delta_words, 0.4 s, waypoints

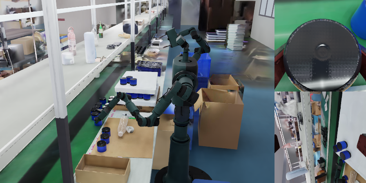R 220 380 2308, -91 40 12, 40 92 -7, 86. L -293 874 1766, -62 77 15, 23 -1 97, 59. Camera 897, 0 34 94, 100 0 0

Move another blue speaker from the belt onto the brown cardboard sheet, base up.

L right 1 up 15 near 2 ccw 1 close 15
